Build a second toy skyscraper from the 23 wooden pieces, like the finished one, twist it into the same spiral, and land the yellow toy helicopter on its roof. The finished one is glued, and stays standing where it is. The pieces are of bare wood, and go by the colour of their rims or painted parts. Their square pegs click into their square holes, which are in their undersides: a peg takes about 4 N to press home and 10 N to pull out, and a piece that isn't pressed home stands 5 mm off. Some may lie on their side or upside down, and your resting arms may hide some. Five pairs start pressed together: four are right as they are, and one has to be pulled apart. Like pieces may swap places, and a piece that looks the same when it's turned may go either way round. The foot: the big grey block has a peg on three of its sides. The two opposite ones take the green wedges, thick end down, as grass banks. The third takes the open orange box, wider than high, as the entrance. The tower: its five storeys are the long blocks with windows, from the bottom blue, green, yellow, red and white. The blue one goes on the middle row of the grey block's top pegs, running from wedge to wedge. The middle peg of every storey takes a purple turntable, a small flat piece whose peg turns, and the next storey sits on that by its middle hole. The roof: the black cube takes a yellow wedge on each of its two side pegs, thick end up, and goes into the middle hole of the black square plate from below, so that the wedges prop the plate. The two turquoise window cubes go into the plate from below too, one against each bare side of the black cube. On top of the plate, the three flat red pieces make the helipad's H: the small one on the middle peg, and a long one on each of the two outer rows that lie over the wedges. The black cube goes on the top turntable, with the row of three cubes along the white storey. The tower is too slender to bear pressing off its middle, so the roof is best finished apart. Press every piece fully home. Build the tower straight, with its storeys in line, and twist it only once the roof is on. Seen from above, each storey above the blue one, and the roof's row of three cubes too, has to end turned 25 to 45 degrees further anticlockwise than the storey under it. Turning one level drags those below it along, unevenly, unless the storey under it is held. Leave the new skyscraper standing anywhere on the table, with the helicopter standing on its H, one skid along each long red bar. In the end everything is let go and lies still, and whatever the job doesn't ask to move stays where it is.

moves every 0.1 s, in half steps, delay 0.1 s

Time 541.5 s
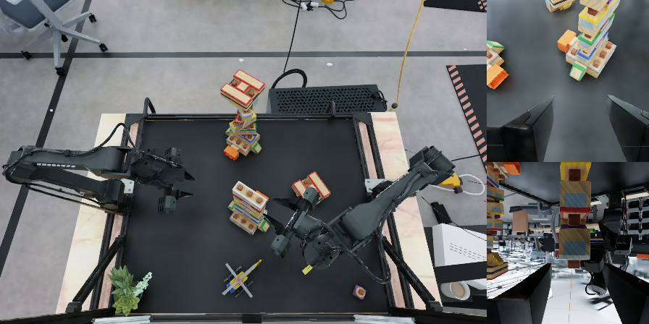C566 R515687301422534552444501417045 L461707322570572499499499400046

R496544475492486485500
R497556464489484478500
R501572457486480472500
R509582450484478466500
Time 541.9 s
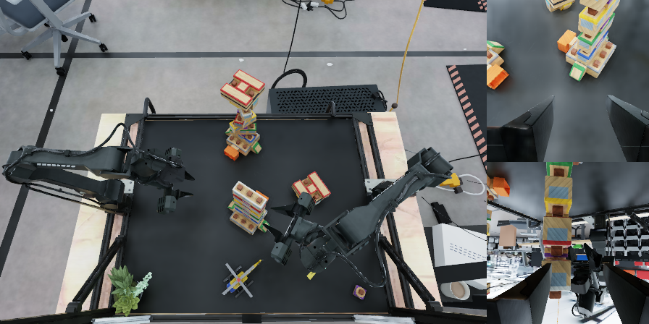C566 R515698294423549541454502411045 L461707322570572499499499400046

R519592444482476463500
R529596443480478457500
R541600442476480453500
R554602438476480448500
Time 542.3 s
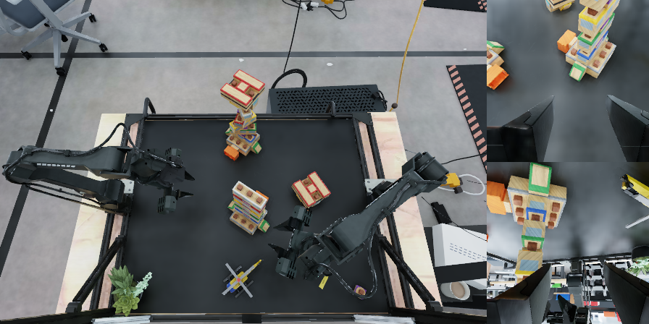C566 R521717283437574521468500405045 L461707322570572499499499400046

R568598439475482445500
R583594443475484441500
R591582445472488439500
R601572448473492437500
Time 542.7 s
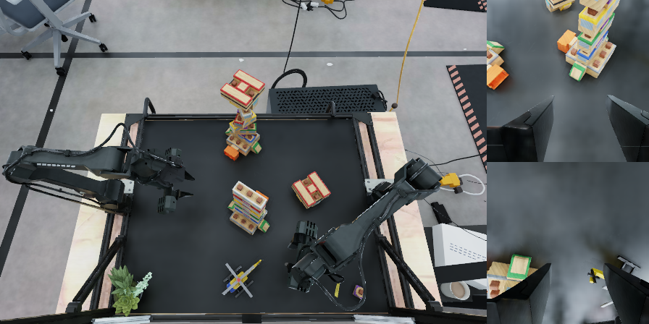C566 R537735272470595501477494403045 L461707322570572499499499400046

R605558450475496436500
R607546454476500435500
R604530459478504436500
R601516462481508439500
